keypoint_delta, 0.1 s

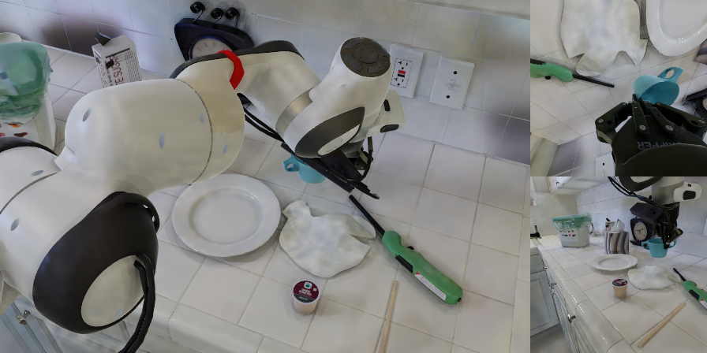R 130 702 731, -1 93 37, -79 -24 56, 6. Camera 801, 0 71 70, 100 0 0

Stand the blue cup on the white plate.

R497493496493499499501502493
